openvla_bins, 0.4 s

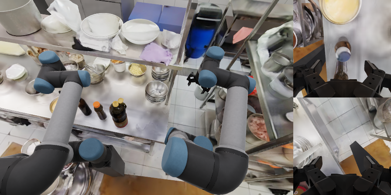R 309 -56 910, -3 52 85, 77 56 -32, 85. L -456 -32 905, -2 53 85, 23 -82 52, 85. Camera 1047, 2 -53 -85

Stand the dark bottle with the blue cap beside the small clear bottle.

done
